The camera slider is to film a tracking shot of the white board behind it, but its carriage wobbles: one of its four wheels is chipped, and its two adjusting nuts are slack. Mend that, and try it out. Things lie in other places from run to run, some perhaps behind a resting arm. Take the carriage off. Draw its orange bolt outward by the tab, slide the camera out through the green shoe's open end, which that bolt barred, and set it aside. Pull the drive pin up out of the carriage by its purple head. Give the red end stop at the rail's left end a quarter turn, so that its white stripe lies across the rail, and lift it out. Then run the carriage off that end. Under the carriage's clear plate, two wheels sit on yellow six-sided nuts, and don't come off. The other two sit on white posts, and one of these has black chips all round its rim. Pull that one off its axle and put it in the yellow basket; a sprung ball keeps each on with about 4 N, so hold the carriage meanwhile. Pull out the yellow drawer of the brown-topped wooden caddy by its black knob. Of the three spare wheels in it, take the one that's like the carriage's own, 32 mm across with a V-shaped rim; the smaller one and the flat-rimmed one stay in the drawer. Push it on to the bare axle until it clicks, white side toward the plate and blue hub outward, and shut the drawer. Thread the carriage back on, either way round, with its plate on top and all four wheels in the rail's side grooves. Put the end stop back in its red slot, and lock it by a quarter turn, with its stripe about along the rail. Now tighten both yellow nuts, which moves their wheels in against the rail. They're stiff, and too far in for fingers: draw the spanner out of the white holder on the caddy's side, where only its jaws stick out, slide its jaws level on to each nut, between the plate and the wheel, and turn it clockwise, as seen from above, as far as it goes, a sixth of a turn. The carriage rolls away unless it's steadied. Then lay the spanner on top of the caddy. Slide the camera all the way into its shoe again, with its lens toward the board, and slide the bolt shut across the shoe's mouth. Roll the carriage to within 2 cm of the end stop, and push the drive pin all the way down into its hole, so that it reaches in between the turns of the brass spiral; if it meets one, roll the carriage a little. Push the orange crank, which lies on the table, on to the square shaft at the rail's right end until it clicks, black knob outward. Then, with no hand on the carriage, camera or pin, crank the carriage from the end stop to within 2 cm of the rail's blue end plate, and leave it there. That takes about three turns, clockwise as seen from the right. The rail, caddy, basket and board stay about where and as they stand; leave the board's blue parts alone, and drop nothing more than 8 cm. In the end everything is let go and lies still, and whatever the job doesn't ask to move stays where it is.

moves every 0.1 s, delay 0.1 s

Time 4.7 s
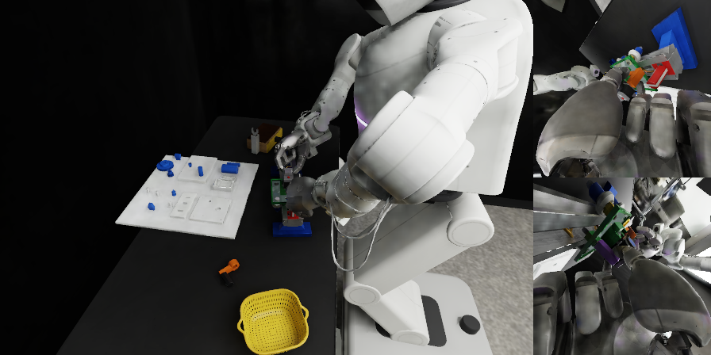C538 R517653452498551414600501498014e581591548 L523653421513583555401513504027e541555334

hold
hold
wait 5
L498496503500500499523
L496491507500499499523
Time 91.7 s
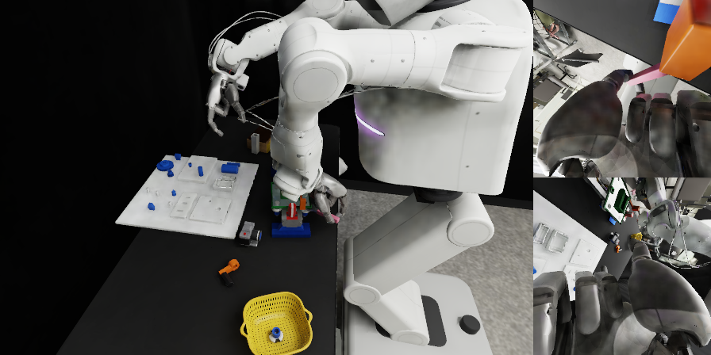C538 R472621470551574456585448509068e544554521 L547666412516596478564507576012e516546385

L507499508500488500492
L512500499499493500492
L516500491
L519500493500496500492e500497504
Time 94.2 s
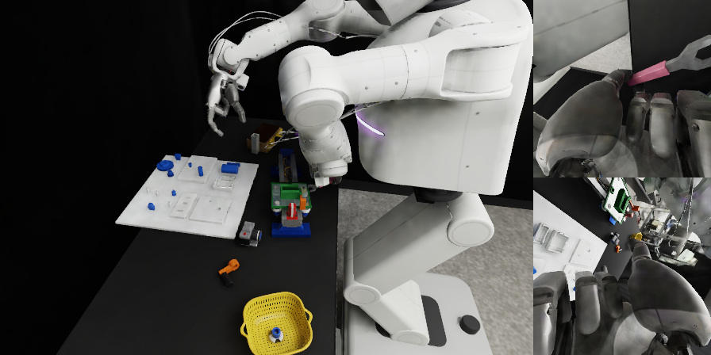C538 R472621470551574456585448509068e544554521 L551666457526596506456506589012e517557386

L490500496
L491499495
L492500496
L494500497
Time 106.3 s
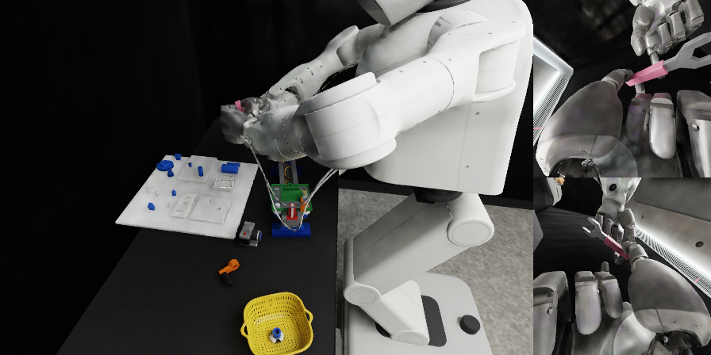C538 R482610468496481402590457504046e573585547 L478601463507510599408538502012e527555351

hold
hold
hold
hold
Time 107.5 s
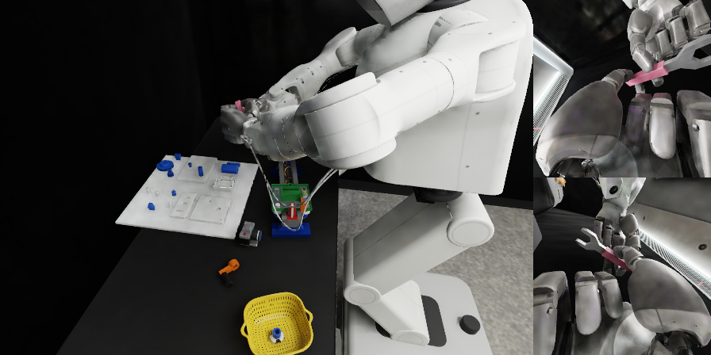C538 R481608459496482402590457504012e570585545 L478601463507510599408538503012e527555351

R500500500500500500491
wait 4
L500500500500500500522
L500500500500500500522
L500500500500500500515
hold
hold
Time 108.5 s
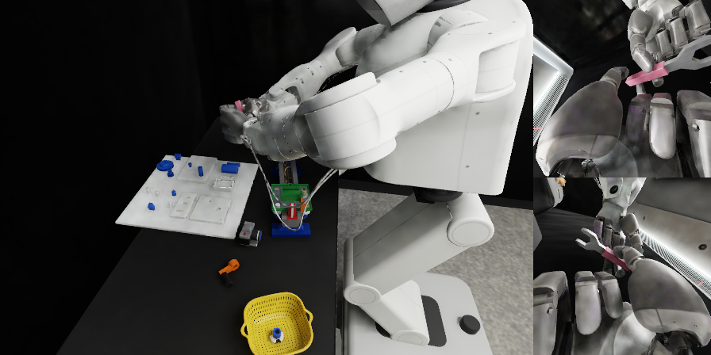C538 R481608459496482402590457504012e571584546 L478601463507510599408538503028e527555350

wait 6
R502505515510498500491 L499499486500500499500
R505510530520495499491 L498498472499500498500
R506518546526494499491 L499515459491496486508
R507526555531494498491 L502531451483494473508
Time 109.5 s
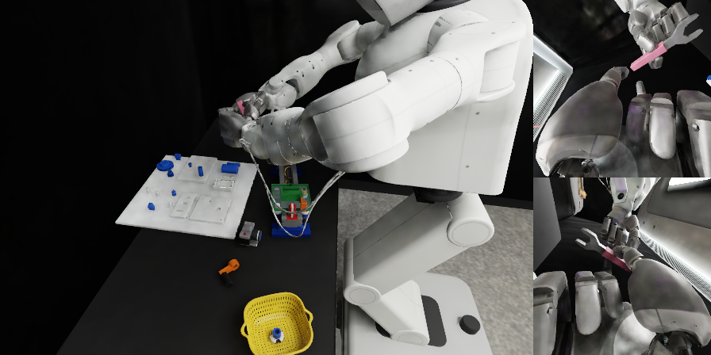C538 R484613470503508400590456499012e574578551 L478604453506515599412548498032e531552345

R507530558531495498491 L504541450478493473524
R507531556530496499491 L505547452475492476521
R508532555530497499491 L507551454473490479527
R508532555529497499491 L507552456472489482520
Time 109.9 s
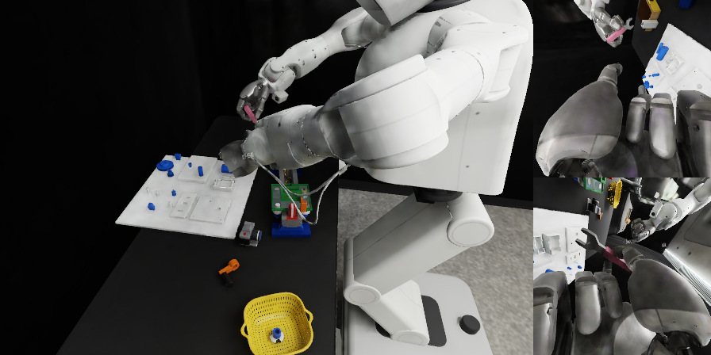C538 R487626492510548413589457486012e578570556 L480622434506544589435570470059e535546339

R507533555529498499491 L507554459470487486522
R507534554529499500491 L508555461468486490515
R507535553530499501491 L508554466469485493507
R507536552530499501492 L507553471470484496500
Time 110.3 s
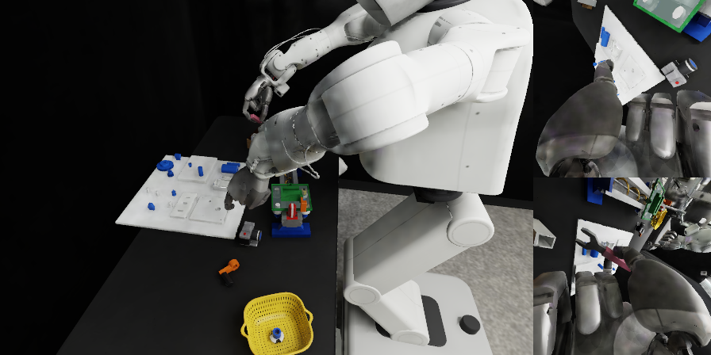C538 R491641516513581443589466471012e581567558 L483646415502579561459556428085e529544347

R508537551530500501492 L506542482476486499500e469500561
R507538550531500502492 L503529493482490501500
R506534541527500502492 L501514498491495501500
R505529532523500502492 L502504501
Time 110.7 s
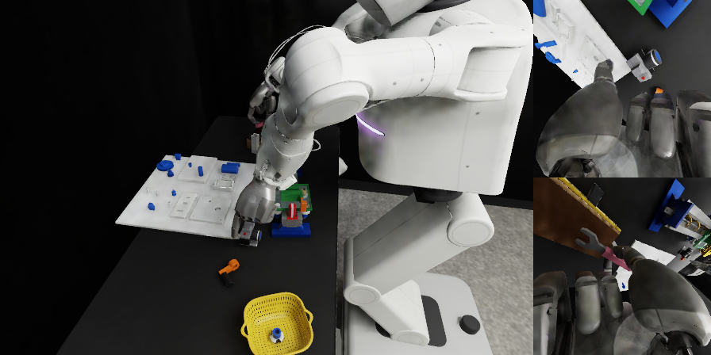C538 R494657538511598486590484459012e582567558 L485662407494594532476530408085e519546368

R503523522518500502492 Le497493512
R502518513513500502492 Le496491515
R501513507510500502492 L498498502
R500510503508500501492
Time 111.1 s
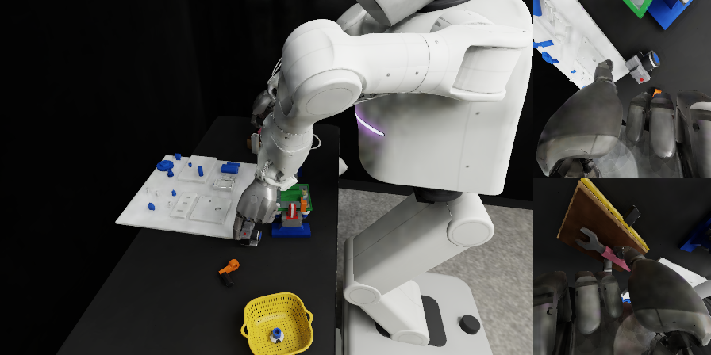C538 R495666546508599511590497457012e579569557 L485662407494595532477529407085e518544372

R500505501504499501522
R500501500501499500522 Le498495509
R500500500500500500513 Le498495509
hold
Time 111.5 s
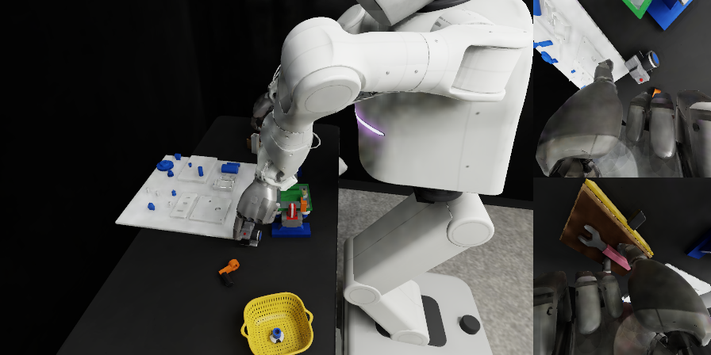C538 R496668547508598516590500457027e578570556 L485662407494595531477529407085e518544373

hold
hold
hold
hold
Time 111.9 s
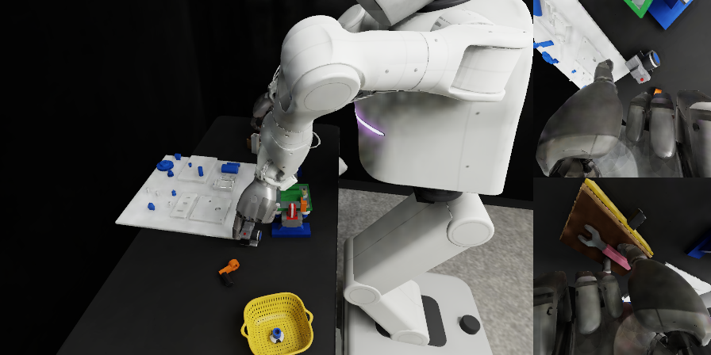C538 R495668547508598516590500457028e578570556 L485662407494595531477529407085e518543373

hold
hold
hold
R500487501501499500500 L501517500499500499500
R501474501 L501533500499499497500
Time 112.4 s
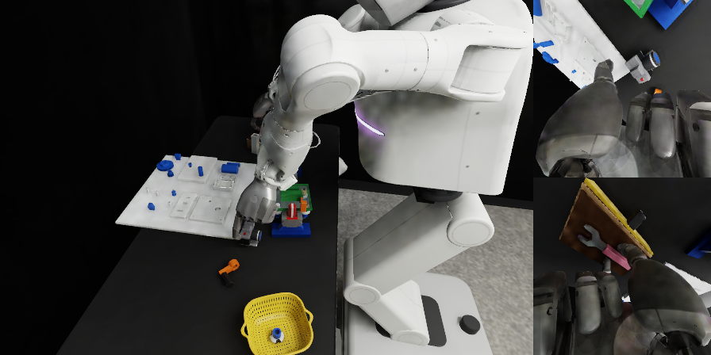C538 R496667547508598516590500457028e579569557 L485664407494595531477529407085e518544374

R522476510508493499508 L503533500500498499496
R543483519514487498508 L503528500501498503500e500521513
R554498525513486498513 L503516499500499502460e499508515
R557509525510486497510 L501503501500501500460
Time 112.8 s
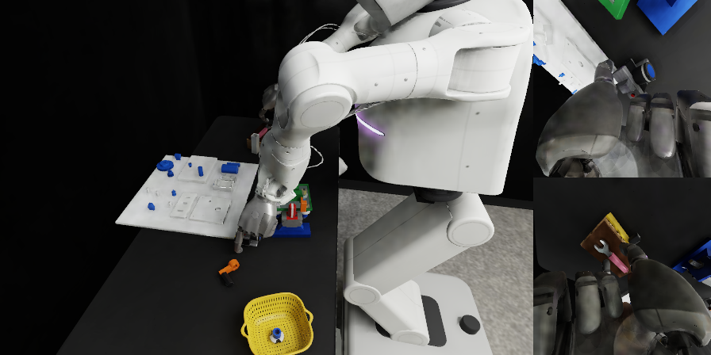C538 R508660552506595531596504471037e591564562 L486676407493595531479529407073e517554379

R553517522507488496507 L499499501500500500460
R546521519505488497500 L500500500500500500460
R531523512504491497500 L500500499500500500460e499495510
R518523507502494498500 Le498494513
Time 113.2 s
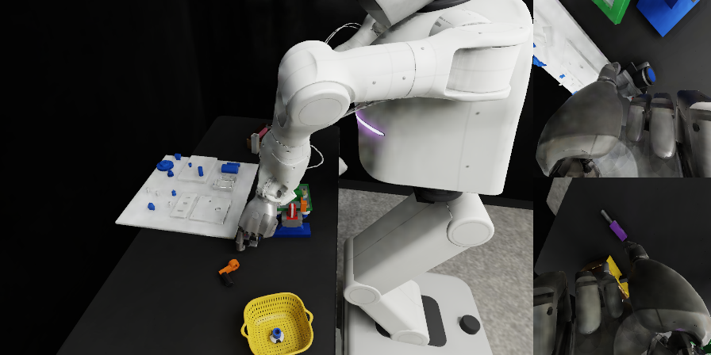C538 R529667560503591541599501490046e607564564 L486676407493595531479529407062e517554380

R506512503501496499500
R502503501
hold
hold
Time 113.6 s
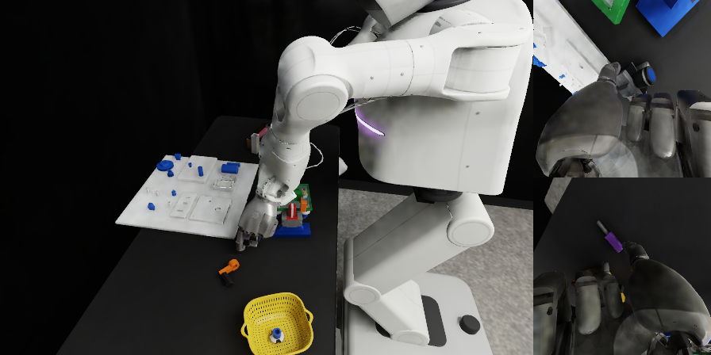C538 R532671561503590543600500494046e607565564 L486676407493595531478529407062e517553383

hold
hold
hold
hold
